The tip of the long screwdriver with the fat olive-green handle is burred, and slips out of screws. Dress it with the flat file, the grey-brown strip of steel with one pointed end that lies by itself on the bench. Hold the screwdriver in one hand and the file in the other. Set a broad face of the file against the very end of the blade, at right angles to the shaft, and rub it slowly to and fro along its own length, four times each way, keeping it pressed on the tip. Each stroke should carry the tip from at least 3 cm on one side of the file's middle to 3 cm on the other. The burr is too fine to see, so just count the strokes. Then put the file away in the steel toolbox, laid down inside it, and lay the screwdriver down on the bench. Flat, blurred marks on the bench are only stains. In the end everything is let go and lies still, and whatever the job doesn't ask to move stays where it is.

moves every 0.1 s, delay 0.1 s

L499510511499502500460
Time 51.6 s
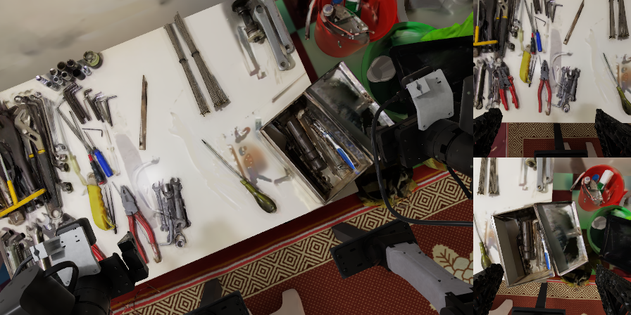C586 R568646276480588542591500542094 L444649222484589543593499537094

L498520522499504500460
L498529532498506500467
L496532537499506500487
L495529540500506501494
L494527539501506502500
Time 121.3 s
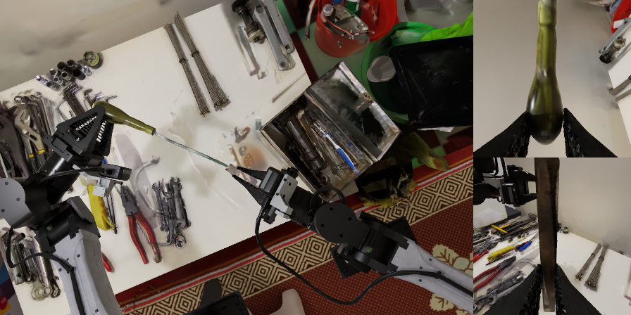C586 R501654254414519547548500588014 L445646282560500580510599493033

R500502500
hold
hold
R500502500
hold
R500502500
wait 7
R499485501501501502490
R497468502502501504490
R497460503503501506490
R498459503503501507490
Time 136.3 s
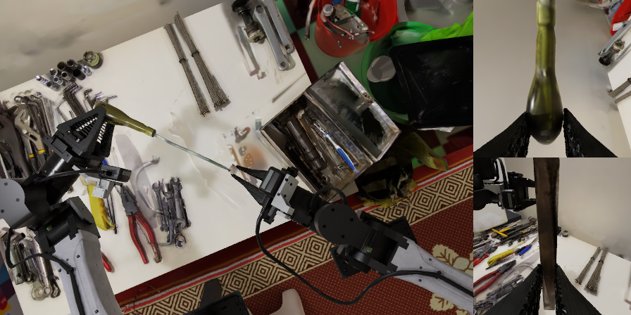C586 R500652254413516547548500588014 L445646281561500579511599492033

R500509501498501495490 L496500502
R500509501498501495490 L496500502
R501509502498501495490 L496499502
R500509502498501495490 L496500502
R500509502498501495490 L496500502
R500509501498500495490 L496500502
R501508501498500496490 L497500501
R500506501498500497490 L498500501
R500503501 L498500501
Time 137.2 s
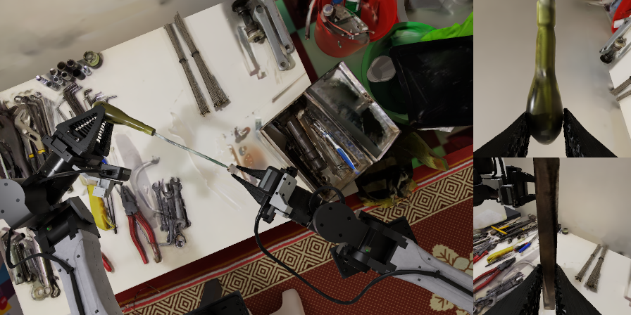C586 R500653254414518547548500588014 L445646282560500580509599494033

hold
hold
hold
hold
hold
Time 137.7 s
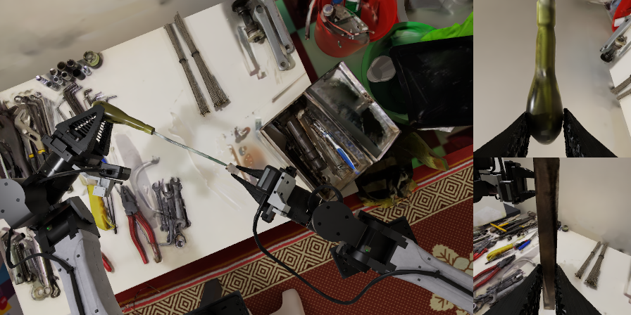C586 R500654254414520547548500588014 L444646282560500580509599494033

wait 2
R500498500
R500498499
R511498494499500500490 L493503503495496496490
R522498489499500499490 L487506506491492494490
R526500489495501496490 L486512506487487490490
R526503491492501494490 L487518504483483488490
R522514495488501489490 L490525501481480487490
R520517497485501488490 L495529497480479486490
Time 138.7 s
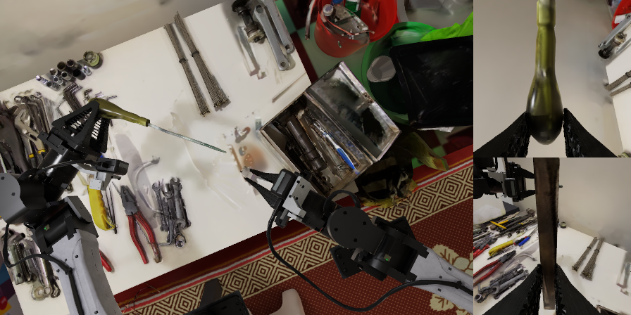C586 R507653253416525548550501587014 L441648284553503585517598486033

R521516497485500489490 L500529493480479487490
R522517496485500490490 L501526492481479488490
R522518496485500490490 L500523491481478488490
R520516495485499490490 L499521490481478488490
R517513495485499491490 L498521490481478488490
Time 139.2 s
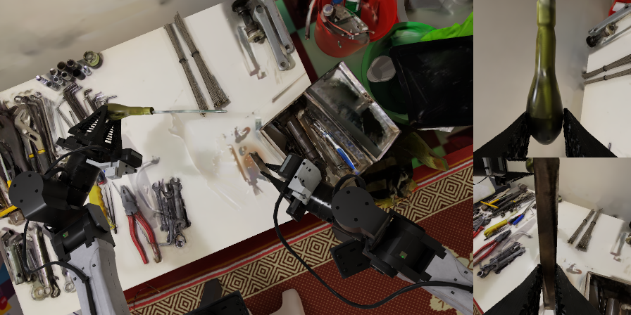C586 R515659255423546545554508584014 L442660284535518592537588469033

R515514495484499490490 L498522489481478488490
R513518494483499489490 L498523488481478488490
R514520494483499488490 L499524487480479488490
R515520494483499489490 L499523486481479488490
R515519494484499489490 L499523485481479489490
